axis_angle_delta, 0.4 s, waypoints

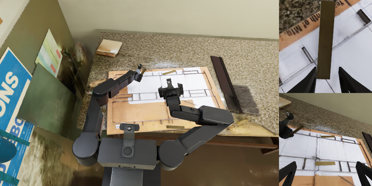R 423 -225 293, 93 -1 -38, 10 -95 28, 99. L 690 -20 34, 50 -30 -81, -45 -89 6, 37. Camera -184 -46 1088, 56 1 -83, 5 -100 2

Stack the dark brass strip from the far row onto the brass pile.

right gripper: 9.9
left position: 0.2 0.6 -0.4; rotation: -0.28 0.56 0.78 0.9; gripper: 1.2
